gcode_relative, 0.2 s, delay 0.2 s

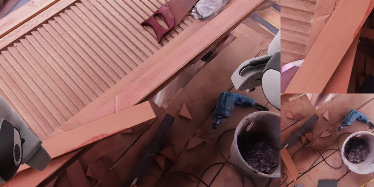R 335 -301 315, 1 0 -100, 0 -100 0, 78. L 397 298 172, -1 1 -100, -79 -61 0, 78. Camera 96 75 944, 42 -12 -90, -28 -96 0

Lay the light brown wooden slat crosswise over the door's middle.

T2 G91 G1 X6.0 Y-0.3 Z-21.3 A-0.1 B0.4 C-7.9 S77.8
